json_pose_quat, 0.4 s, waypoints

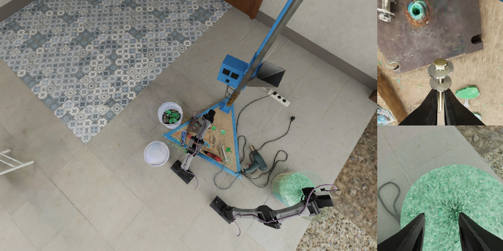R 503 -534 262, 57 -34 -74, -51 -86 0, 36. L 425 338 81, 2 1 -100, 100 5 2, 6. Camera 79 228 1362, 19 17 -97, 66 -75 0
{"right": {"position": [0.503, -0.534, 0.262], "rotation": [0.096, 0.900, -0.249, 0.345], "gripper": 0.036}, "left": {"position": [0.425, 0.338, 0.081], "rotation": [0.005, 0.688, 0.726, 0.011], "gripper": 0.006}}

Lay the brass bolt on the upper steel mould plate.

{"right": {"position": [0.503, -0.534, 0.263], "rotation": [0.095, 0.900, -0.249, 0.344]}, "left": {"position": [0.432, 0.391, 0.072], "rotation": [0.004, 0.682, 0.731, 0.006], "gripper": 0.001}}
